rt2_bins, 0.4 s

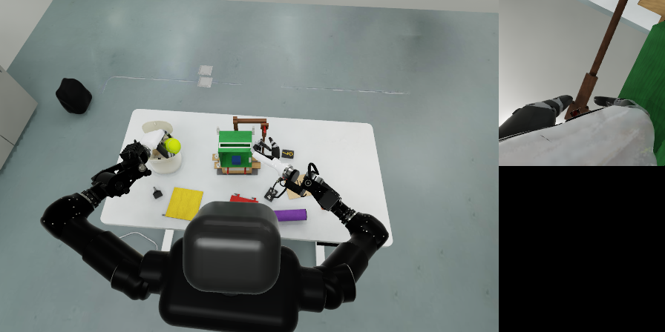R 534 -82 162, 99 1 -13, -5 93 -36, 26, tips -25 135 200, -32 178 214, -39 127 163, -60 130 156, -82 134 150. L 501 285 141, 21 -57 -80, 96 27 6, 61, tips 27 98 188, 28 194 198, 37 127 148, 58 132 141, 79 136 135. Camera -81 -48 1099, 47 2 -88, 4 -100 -1

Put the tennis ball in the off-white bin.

0 128 128 128 128 128 128 171 128 128 128 128 128 128 128 128 128 128 128 128 128 128 128 133 144 127 112 128 153 124 128 128 128 128 128 128 128 128 128 128 128 128 128 128 128
